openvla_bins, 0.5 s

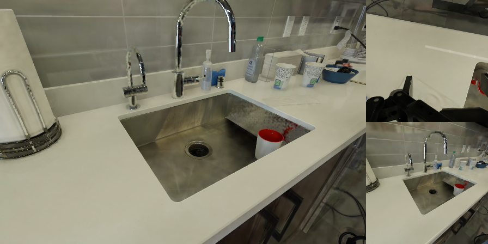R 571 -239 536, 14 84 52, -71 46 -54, 84. Camera 329, 2 -86 -52

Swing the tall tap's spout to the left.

90 118 129 126 110 134 255
